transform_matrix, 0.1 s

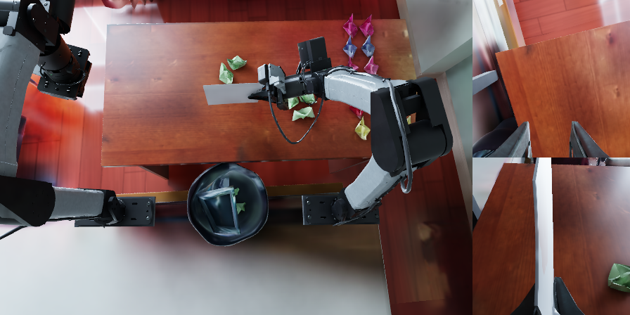R 310 -66 142, -3 90 -44, 100 5 3, 8. L 266 329 284, 3 21 -98, 98 -18 0, 29. Camera 2 3 867, 18 -3 -98, -1 -100 3
right matrix: -0.054 0.998 -0.031 0.310 0.440 0.052 0.896 -0.066 0.896 0.034 -0.442 0.142; gripper: 0.008
left matrix: 0.178 0.983 0.035 0.266 0.961 -0.181 0.211 0.329 0.213 -0.004 -0.977 0.284; gripper: 0.029

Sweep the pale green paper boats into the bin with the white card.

right matrix: 0.001 1.000 -0.018 0.371 0.420 0.016 0.907 -0.069 0.907 -0.008 -0.420 0.138; gripper: 0.000
left matrix: 0.179 0.983 0.037 0.266 0.960 -0.182 0.211 0.329 0.214 -0.002 -0.977 0.284; gripper: 0.030
